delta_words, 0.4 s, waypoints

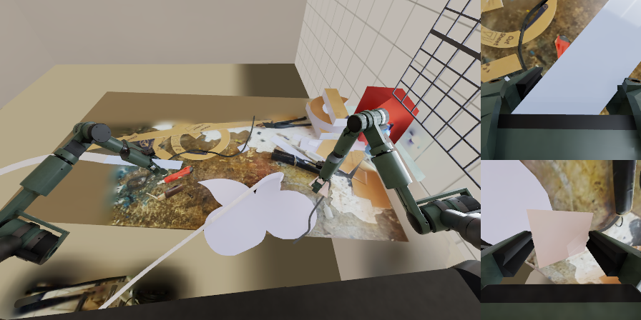R 338 718 491, -2 100 2, 72 0 69, 70. L -343 714 583, 41 87 28, 56 0 -83, 56. Base. Head -6 49. Camera 821, 0 75 66, 100 -1 0

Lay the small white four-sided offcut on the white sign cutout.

R left 115 down 7 near 60 tipaway 0 close 5 L open 1 B500500500 E500500
